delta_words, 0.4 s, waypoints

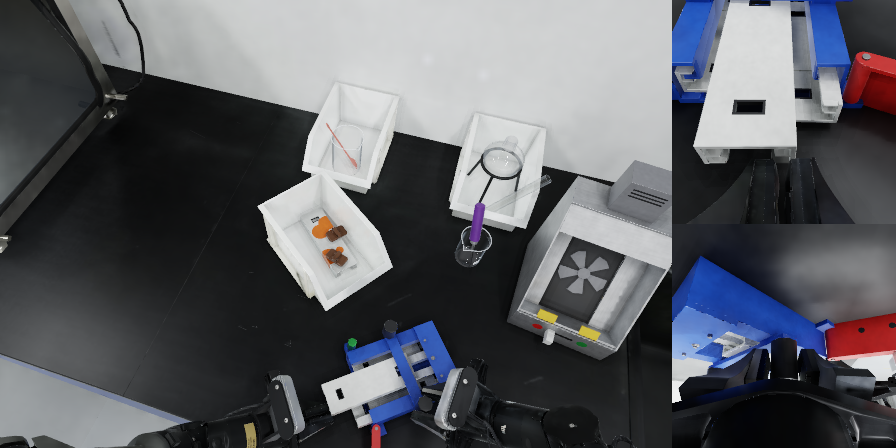R 141 724 132, -65 70 30, -42 0 -91, 22. L -19 765 126, 80 53 28, 33 0 -94, 2. Camera 790, 0 84 54, 100 -1 0

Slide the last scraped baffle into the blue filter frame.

R right 0 tipaway 0 close 22 L right 47 up 11 away 19 tipaway 1 tipright 1 close 1
